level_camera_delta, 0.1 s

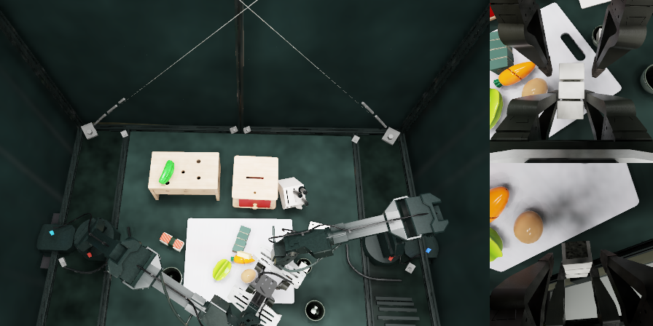R 76 1203 165, -20 94 -28, 82 1 -57, 52. L 55 1211 133, 34 77 55, 84 2 -54, 30. Camera 1300, 0 91 41, 100 0 0

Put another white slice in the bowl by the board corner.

R500500500500500500465 L500500500500500500488
